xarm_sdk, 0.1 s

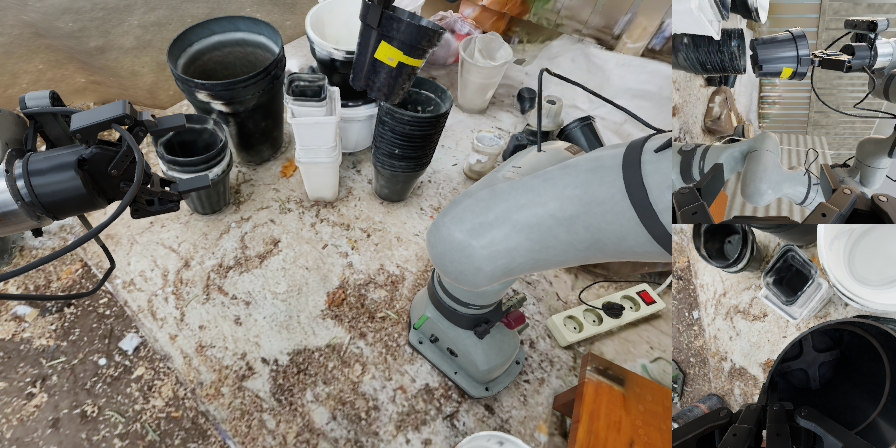R 308 -353 461, -2 28 -96, 11 -95 -28, 4. L 248 -46 403, -25 -97 1, 1 1 100, 88. Camera -115 6 700, 50 -34 -80, -56 -83 0
right.set_servo_cartesian([308.3, -353.4, 461.1, -163.7, -0.5, 6.5])
right.set_gripper_position(38)
left.set_servo_cartesian([247.6, -46.0, 402.6, 89.5, 0.4, -14.5])
left.set_gripper_position(850)

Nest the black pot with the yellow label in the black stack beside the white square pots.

right.set_servo_cartesian([305.6, -381.8, 458.2, -176.2, -0.9, 6.2])
right.set_gripper_position(1)
left.set_servo_cartesian([247.7, -45.9, 402.8, 89.5, 0.4, -14.5])
